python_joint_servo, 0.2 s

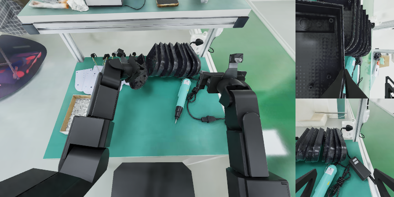R joints 2 5 -2 -112 -4 0 43, 555 -231 190, 92 -1 -39, 0 -100 1, 99. L joints 21 0 -8 80 57 18 -61, 635 44 125, 48 -70 -52, 8 -56 82, 3. Torso joints 0. Base. Camera 218 24 581, 50 1 -87, 0 -100 -1
right.servo_j([0.029, 0.088, -0.030, -1.962, -0.078, -0.004, 0.758])
right.gripper.move(0.099)
left.servo_j([0.368, 0.009, -0.138, 1.404, 0.998, 0.319, -1.062])
left.gripper.move(0.003)
torso.move(0.000)
base.move(0.000, 0.000, 0.000)

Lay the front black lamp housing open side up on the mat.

left.servo_j([0.280, -0.028, -0.264, 1.594, 0.819, 0.467, -1.085])
left.gripper.move(0.000)
